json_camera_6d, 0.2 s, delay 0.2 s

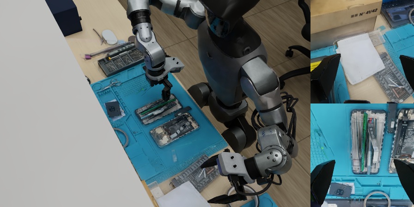R 12 -43 972, 10 54 84, 50 70 -51, 81. L 130 194 723, -80 40 44, -10 -82 56, 82. Camera 857, 0 -59 -81
{"right": {"position": [0.012, -0.043, 0.972], "rotation": [0.860, -0.469, 0.200, 0.500, 0.702, -0.507], "gripper": 0.081}, "left": {"position": [0.130, 0.194, 0.723], "rotation": [-0.588, -0.410, -0.697, -0.096, -0.821, 0.563], "gripper": 0.082}}

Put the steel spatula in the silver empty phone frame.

{"done": true}
